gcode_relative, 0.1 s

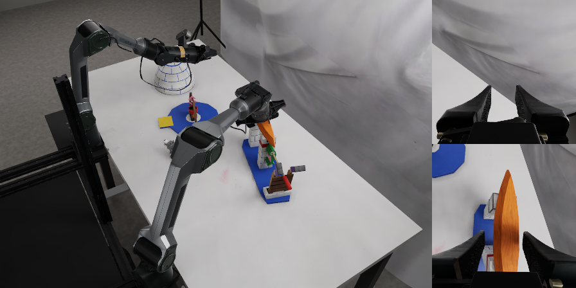R 499 -41 182, 42 39 -82, 90 -29 32, 54. L 522 334 227, 96 2 -29, 21 -75 63, 35. Camera -127 -825 1009, 36 63 -69, 86 -50 0

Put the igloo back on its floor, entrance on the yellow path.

T1 G91 G1 X-1.3 Y-0.4 Z3.3 A0.0 B0.0 C0.0 S55.4
T2 G91 G1 X-13.5 Y23.4 Z-0.9 A3.5 B4.9 C0.7 S37.2
